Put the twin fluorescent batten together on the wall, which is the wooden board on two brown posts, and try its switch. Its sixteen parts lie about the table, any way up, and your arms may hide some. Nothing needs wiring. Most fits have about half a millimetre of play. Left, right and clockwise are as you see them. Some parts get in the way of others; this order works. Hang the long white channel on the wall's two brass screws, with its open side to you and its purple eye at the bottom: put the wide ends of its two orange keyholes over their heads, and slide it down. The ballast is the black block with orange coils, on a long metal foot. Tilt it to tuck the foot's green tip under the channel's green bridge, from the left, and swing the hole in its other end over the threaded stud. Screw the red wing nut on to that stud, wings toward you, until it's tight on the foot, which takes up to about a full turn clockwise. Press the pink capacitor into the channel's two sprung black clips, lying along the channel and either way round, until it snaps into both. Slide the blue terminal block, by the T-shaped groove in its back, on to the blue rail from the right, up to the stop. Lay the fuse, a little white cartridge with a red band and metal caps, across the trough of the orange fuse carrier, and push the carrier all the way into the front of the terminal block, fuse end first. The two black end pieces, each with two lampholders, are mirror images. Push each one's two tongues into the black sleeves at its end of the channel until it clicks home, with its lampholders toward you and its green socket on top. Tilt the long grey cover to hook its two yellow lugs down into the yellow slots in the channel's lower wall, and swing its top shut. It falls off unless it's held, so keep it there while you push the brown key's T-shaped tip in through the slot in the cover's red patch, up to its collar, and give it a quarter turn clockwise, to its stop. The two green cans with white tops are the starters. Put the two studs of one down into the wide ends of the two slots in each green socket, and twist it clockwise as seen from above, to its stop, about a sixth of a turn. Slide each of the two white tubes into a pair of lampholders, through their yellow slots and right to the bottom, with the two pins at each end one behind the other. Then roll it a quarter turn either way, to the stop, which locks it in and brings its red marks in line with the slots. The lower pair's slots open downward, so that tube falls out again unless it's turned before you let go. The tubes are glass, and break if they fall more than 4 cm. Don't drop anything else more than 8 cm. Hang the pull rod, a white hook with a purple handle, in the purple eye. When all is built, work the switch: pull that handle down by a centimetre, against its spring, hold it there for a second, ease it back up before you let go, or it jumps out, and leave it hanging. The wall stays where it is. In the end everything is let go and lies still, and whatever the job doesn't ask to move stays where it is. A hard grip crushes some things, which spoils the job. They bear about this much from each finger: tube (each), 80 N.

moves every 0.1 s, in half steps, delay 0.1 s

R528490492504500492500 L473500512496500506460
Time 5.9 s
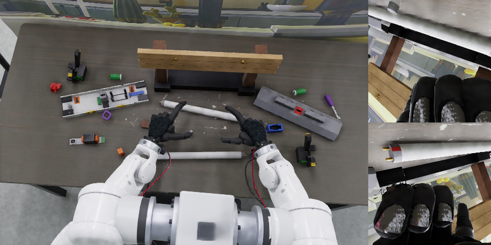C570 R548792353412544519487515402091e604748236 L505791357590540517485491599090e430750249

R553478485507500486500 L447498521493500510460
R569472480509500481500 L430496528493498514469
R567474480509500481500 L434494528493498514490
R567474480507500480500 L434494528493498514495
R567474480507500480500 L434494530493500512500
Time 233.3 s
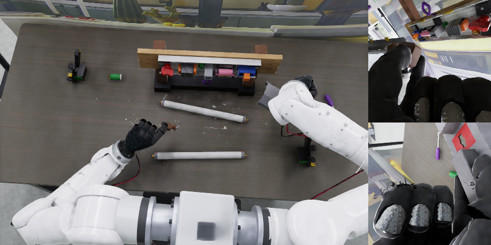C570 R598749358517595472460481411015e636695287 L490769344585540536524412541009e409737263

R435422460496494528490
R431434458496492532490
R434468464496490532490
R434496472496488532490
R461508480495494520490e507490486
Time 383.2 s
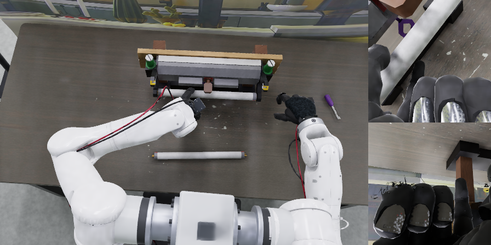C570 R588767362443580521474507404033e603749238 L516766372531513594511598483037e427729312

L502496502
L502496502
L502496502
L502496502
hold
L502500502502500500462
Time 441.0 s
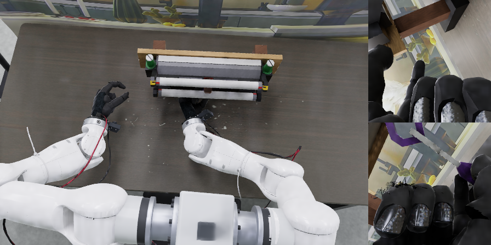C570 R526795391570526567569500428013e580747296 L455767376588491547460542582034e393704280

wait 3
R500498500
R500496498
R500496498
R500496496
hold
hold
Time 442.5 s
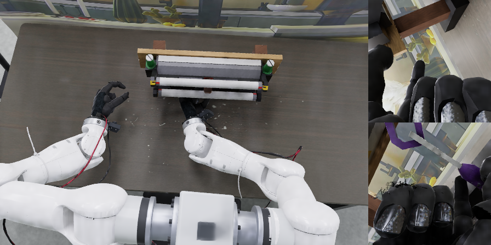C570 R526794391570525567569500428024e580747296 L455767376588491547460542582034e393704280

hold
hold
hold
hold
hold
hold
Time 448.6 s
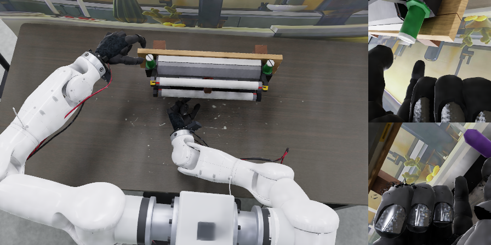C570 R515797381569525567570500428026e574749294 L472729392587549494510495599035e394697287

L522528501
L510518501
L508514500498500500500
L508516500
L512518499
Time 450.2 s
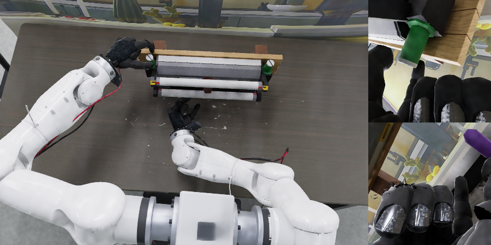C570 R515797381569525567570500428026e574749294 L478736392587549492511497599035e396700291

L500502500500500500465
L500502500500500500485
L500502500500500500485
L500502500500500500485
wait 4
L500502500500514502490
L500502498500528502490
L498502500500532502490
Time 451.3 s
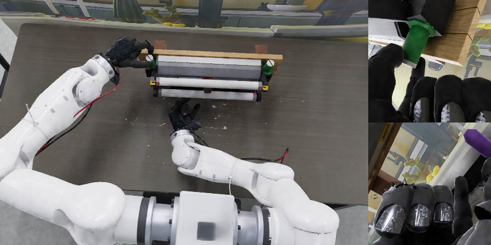C570 R515797381570525567570500428026e574749294 L478736392586548486517497598019e396701292

L498502502500532502490
L498502502500530502490
L498502502500526502490
L498502502498522502490
L500500500500500500490
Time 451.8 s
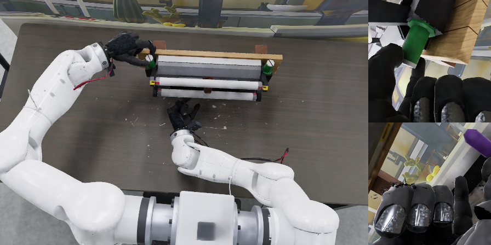C570 R515797381570525567570500428026e574749294 L478736392579549464543497590019e401703300

L500500500500500500490
L500500496
hold
hold
hold
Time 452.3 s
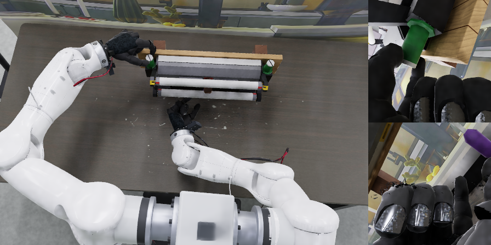C570 R515797381570525567570500428026e574749294 L478736392579549463544497590019e402703301

L500500498500500500518
L500500498500500500518
L500500498500500500514
hold
hold
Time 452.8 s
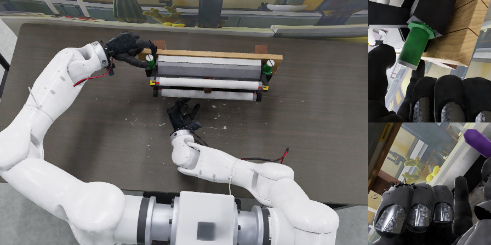C570 R515797381570525567570500428026e574749294 L478737391579549462544498590030e401703301

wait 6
R517496511 L494490504
R533492522 L486480507
R542490532 L479466511
R534490530 L477464513
R521492523 L481470511
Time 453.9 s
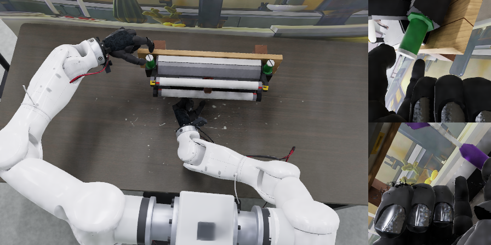C570 R522795386570525567570500428026e578748295 L475732393579549462544498590030e401702301

R515496515 L485476509
R511498509 L486478507
R508498508 L488480507
R506498508 L488482505
R506498508 L490484505
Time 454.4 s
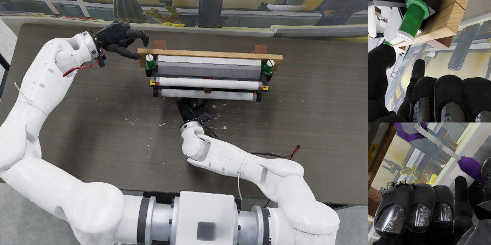C570 R524795388570525567569500428026e580747296 L472728394579549463544498590030e401700301

R506498506 L492486504
R508498508 L492486504
R511498509 L492486504
R508498508 L494488504
R504500504 L498494502
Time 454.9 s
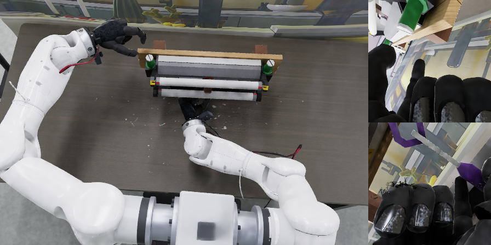C570 R526794390570525567569500428026e581746297 L470725395579549463544497590030e401699302

hold
hold
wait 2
R500500500500500500473
R500500500500500500473
R500500500500500500490
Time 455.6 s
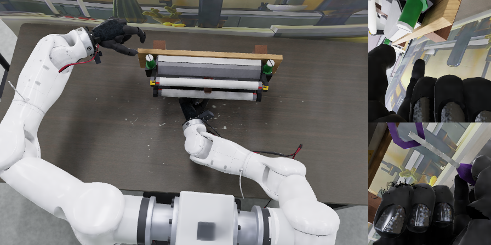C570 R526794390570525567570500428014e581746297 L470725395579549463544497590030e401699302

R500500500500500500490
R500500500500500500490
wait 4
R500504500
R500506500
R498508500
R498512498
R498512498
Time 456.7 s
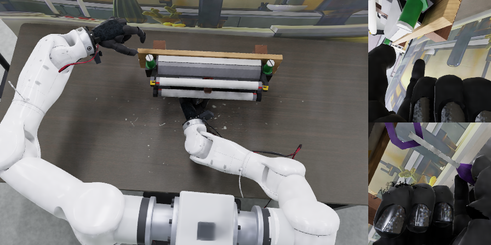C570 R527795390570525567569501428014e581746297 L470725395579549463544497590030e401699302

R498514496
R498514496
R498516496
R498512496
R498508494
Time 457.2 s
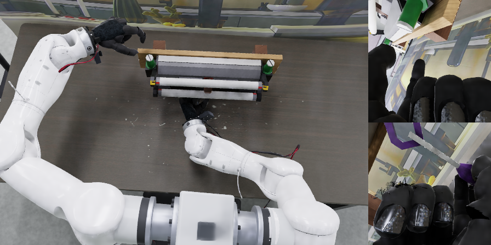C570 R527797391570525567569501428014e579746297 L470725395579549463544497590030e401699302

R498506494
R498506494
R498506494
R498506494
R498504496
R500504496
R500504498
R500504498
R502504498
R502504498
R502504498
R502504498
R502504498
R502504498
R502504498
R502504498
R502504498
R502504498
R502500498
R502496498
R502494500
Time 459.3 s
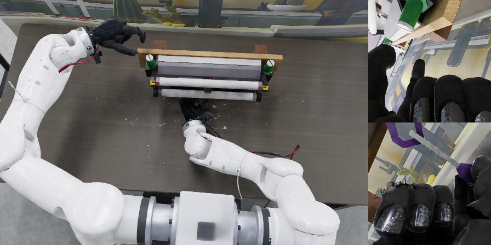C570 R526797390569525568570500428013e579747296 L470725395579549463544497590030e401699302

R500490502
R500488502
R502486504
R502486504
R502486504
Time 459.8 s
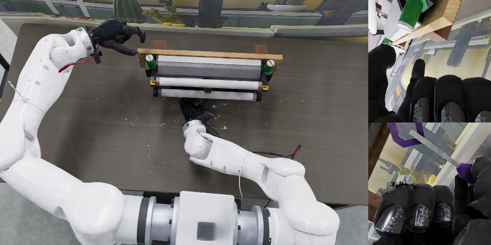C570 R526795389569525568570500428013e581746296 L470725395579549463544497590030e401699302

R502488504
R502492504
R502494504
R502494504
R502494506
R502494506
R502496504
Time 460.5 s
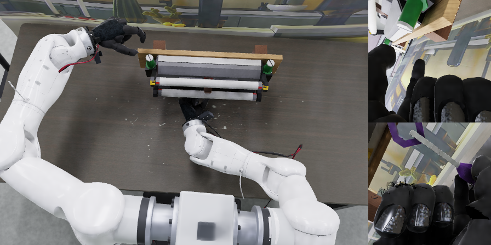C570 R526795390569525568570500428013e581746297 L470725395579549463544497590030e401699302

R502496502
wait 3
R500500500500500500519
R500500500500500500519
R500500500500500500512
hold
hold
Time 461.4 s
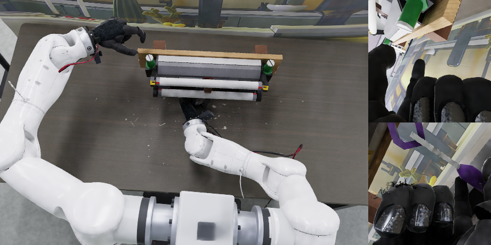C570 R526794390570525567570500428026e581746297 L470725395579549463544497590030e401699302

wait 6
R485504487
R470506474
R472508476
R477510477
R479508477
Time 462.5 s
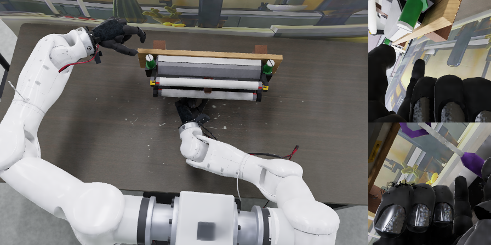C570 R523795387570525567569500428026e579747296 L470725395579549463544497590030e401699302

R474508475
R485506485
R487506487
R487506487
R485506485
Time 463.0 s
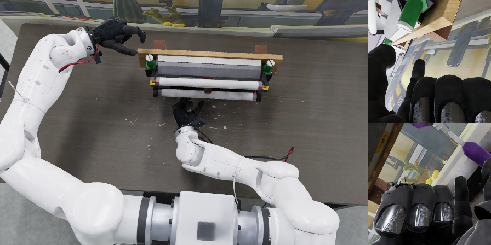C570 R519795383570525567569500428026e577748295 L470725395579549463544497590030e401699302

R487506487
R485506487
R485506487
R489506489
R496504492
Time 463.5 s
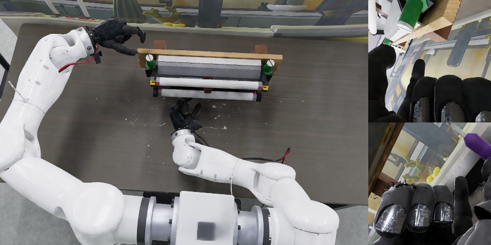C570 R516796380570525567569500428026e575749294 L470725395579549463544497590030e401699302

R498502496
R498502496
R498502496
R498502498
hold
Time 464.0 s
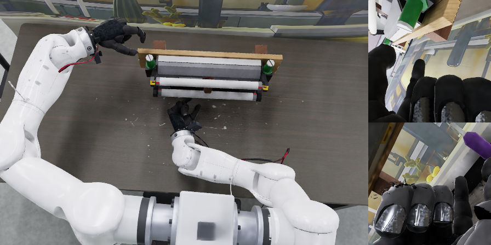C570 R516796380570525567569500428026e574749293 L470725395579549463544497590030e401699302

hold
hold
hold
hold
hold
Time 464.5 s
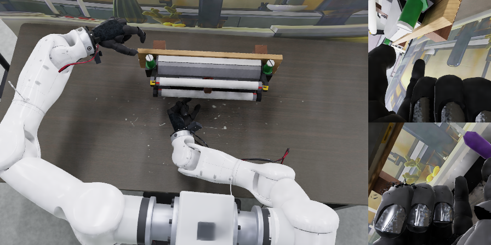C570 R516796380570525567569500428026e574749293 L470725395579549463544497590030e401699302

hold
hold
hold
hold
hold
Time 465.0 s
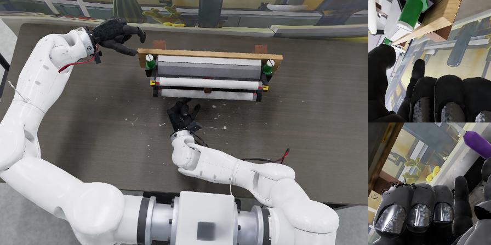C570 R516796380570525567569500428026e574749293 L470725395579549463544497590030e401699302

done
